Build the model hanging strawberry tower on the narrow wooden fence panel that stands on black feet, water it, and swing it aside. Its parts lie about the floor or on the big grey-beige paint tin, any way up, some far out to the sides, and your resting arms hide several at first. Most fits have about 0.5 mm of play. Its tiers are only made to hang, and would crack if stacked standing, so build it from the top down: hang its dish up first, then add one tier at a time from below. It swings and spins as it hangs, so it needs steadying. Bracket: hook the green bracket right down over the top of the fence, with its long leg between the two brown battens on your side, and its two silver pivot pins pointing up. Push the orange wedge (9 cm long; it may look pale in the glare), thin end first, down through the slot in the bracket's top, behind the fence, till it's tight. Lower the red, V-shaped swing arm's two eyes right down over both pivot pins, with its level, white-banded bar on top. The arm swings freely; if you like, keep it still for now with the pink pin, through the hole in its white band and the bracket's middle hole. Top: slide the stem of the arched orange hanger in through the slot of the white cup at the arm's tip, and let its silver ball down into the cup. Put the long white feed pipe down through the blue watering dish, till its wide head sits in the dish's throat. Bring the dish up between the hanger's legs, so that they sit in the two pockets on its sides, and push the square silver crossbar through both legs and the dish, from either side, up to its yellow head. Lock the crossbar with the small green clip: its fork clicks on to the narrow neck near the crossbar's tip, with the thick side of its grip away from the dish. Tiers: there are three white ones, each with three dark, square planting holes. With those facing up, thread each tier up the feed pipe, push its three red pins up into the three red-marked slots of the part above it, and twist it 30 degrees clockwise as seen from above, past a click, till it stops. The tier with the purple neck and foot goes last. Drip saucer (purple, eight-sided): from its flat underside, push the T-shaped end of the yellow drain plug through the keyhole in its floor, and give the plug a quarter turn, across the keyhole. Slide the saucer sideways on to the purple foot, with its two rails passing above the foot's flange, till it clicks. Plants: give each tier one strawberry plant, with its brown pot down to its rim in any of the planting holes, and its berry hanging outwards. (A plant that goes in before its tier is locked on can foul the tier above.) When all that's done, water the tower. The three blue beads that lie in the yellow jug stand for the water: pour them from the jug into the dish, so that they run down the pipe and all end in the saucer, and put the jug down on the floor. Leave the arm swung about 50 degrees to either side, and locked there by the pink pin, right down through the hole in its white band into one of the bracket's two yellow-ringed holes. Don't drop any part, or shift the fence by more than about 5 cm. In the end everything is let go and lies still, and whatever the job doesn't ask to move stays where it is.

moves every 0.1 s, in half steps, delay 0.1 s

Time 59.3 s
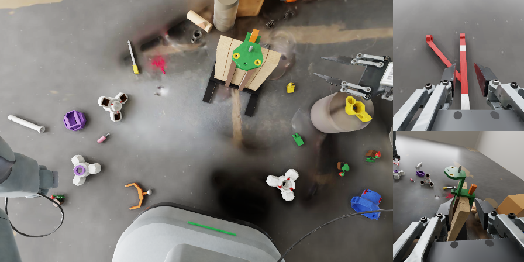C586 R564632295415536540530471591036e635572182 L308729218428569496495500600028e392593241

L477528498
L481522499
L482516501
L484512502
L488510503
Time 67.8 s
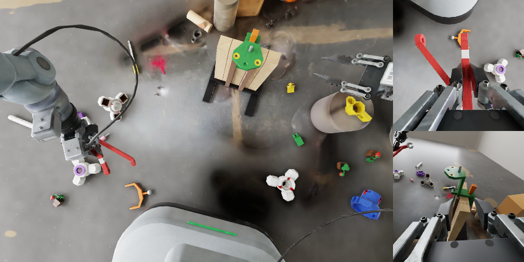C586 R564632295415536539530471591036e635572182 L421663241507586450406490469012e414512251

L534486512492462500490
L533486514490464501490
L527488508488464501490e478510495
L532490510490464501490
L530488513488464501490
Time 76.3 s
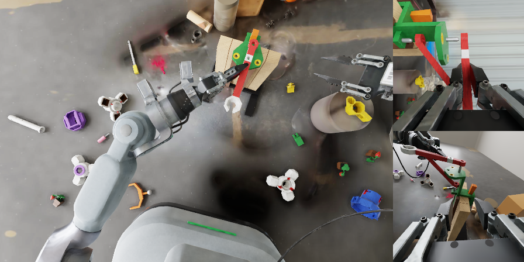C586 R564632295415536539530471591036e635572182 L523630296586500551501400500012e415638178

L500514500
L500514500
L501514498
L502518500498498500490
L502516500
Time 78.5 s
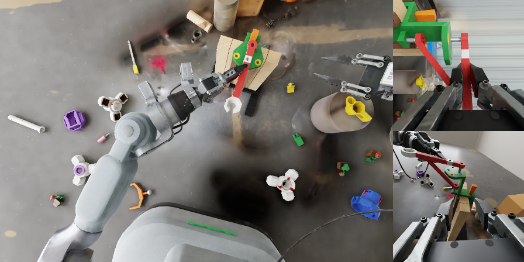C586 R564632295415536539530471591036e635572182 L523632296586501552501400501012e416638177

L500496500
L502494500
L502494500
L500494500
L500494500
L500494500
L500494500
L500494500
L502494500
L502494500
L500496500
L500496500
L500500500
L500504500
L502510500
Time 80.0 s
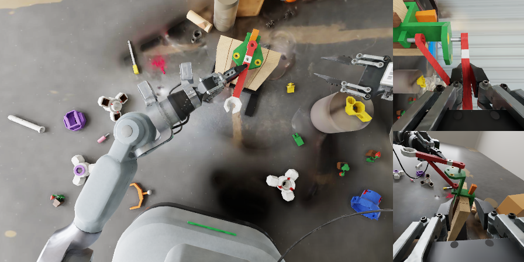C586 R564632295415536539530471591036e635572182 L523632296586501552501400501012e415638177

L502516500
L500514500
L500512500
L500512500
L500512500
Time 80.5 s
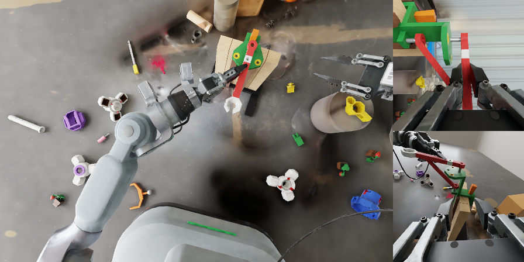C586 R564632295415536539530471591036e635572182 L523632296586500552500400500012e415638177

L500512500
L500512500
L500512500
L500512500
L500510500
L500510500
L500512500
L500512500
L500510500
L500506498496502501490
L500500498
L501502498
L504496499
L504496499
L504496501
L502496501
L500496502
hold
L499498502
L498498500
L498498499
L500498498
L501496498
L501498498
L502500500
L500502500
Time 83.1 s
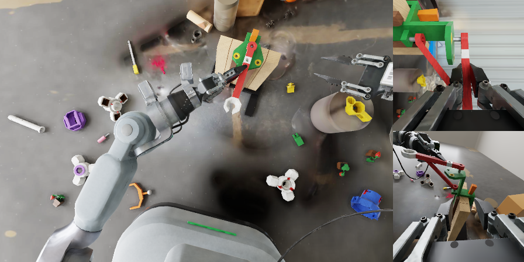C586 R564632295415536539530471591036e635572182 L523633296586502551501400502012e415638178

L500504500
hold
hold
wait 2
L502506500
L502510500
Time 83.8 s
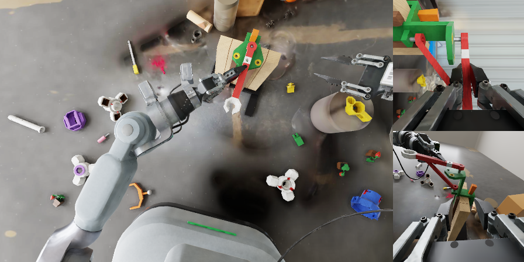C586 R564632295415536539530471591036e635572182 L523634296586501551501400501012e415638178

L500514500
L500518500
L500518500
L500514502
L500510502
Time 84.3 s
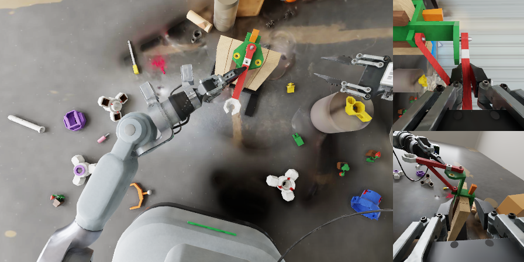C586 R564632295415536539530471591036e635572182 L523636296586501551501400501012e415638177

L500504500
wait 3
L502500500
L502500500500500500522
L500500500500500500522
L500498500500500500518
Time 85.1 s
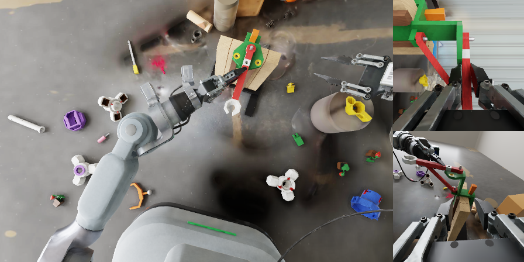C586 R564632295415536539530471591036e635572182 L523638296586502551501400502020e416638177

L500492500501500498506
L500490500
L500490500
L500490500
L500490500
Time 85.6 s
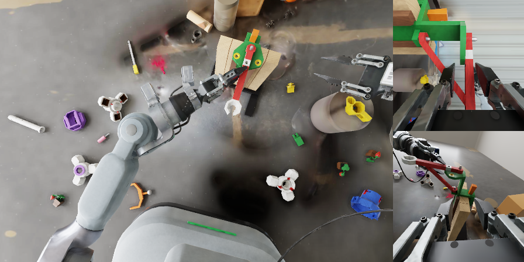C586 R564632295415536539530471591036e635572182 L523638296586502551501400502032e415637177

L476490488
L454490473
L440488466
L441484463
L446498473509506512512
L449512480515514525512e413448522
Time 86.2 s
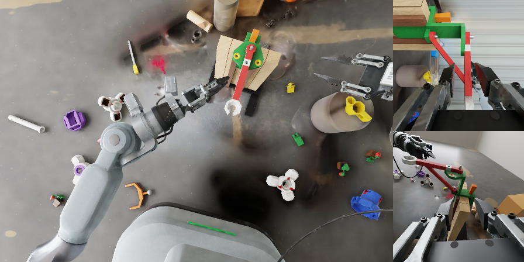C586 R564632295415536539530471591036e635572182 L511639289587503550503400502034e406632170

L443516486515514525509e403438531
L442522482512512522500
L447526480509510518500
L444526483511508518500e434436515
L440526484511508518500e429426520
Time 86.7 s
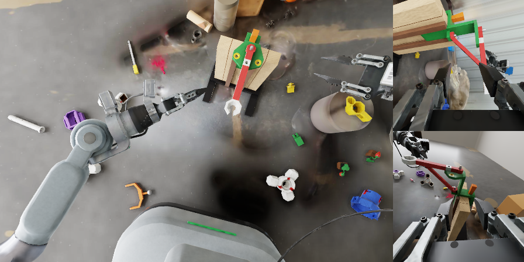C586 R564632295415536539530471591036e635572182 L497646285589517542523403490044e388619174

L446530481508510516500
L446528481508508515500
L442530482508508516500e454436514
L445528485506508515500e454432520
L444528483506508515500
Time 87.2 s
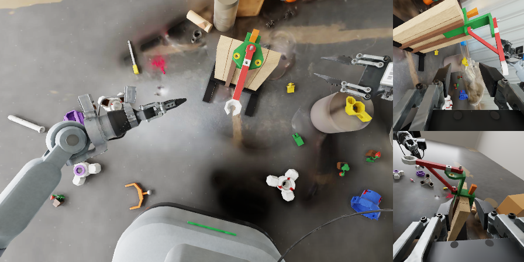C586 R564632295415536539530471591036e635572182 L483654281589526538535408481044e376604177

L444530481508508515500
L444528483508508515500
L445528485508508515500e475448515
L442528484508508515500e475446517
L444528483505508513500
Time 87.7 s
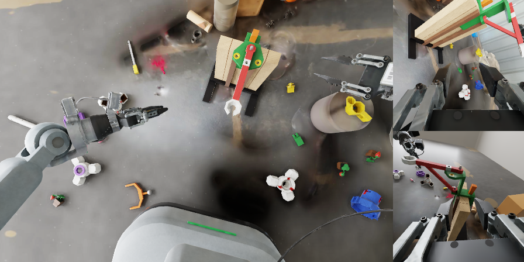C586 R564632295415536539530471591036e635572182 L467663276586538533548417471044e369591180

L444530483505506513500
L443530486508506515500
L447528485508508515500
L447526485507508513500
L442528484507508513500
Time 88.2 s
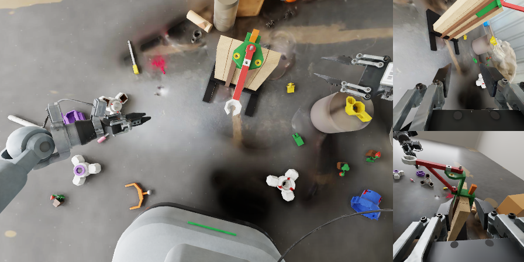C586 R564632295415536539530471591036e635572182 L452672272583548530556426463044e365582181

L445530485505506513500
L445528485506506515500
L445528485508508515500
L448528484507508513500
L447528485507508513500
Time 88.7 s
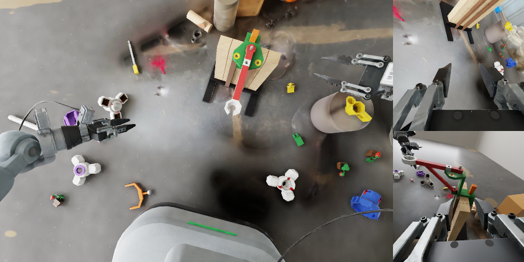C586 R564632295415536539530471591036e635572182 L437681268577557528563437455044e364577181

L445530485508508515500
L447530487507506513500
L449528486507506513500
L444532483506508515500
L448530484505508513500
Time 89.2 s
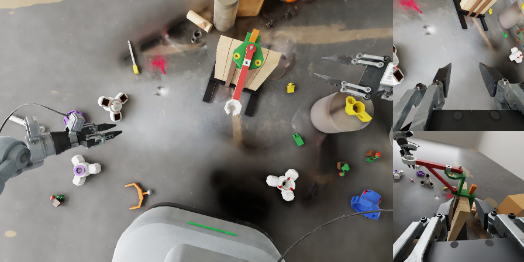C586 R564632295415536539530471591036e635572182 L423690263571565528568449447044e364575181

L449530486507508513500
L446534483508508515500
L449532486505506513500
L449532486505506513500
L447534487508508515500
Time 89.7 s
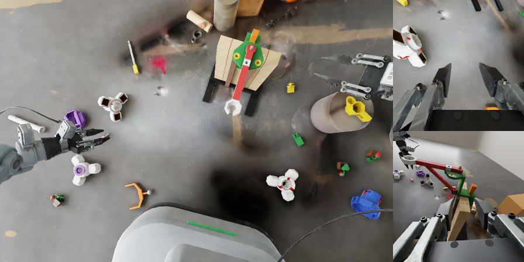C586 R564632295415536539530471591036e635572182 L410698260564572527570460440044e363574182

L449532488508508515500
L451534488508508515500
L449538488508508515500
L453536487508506515500
L454538489508506515500e509530477
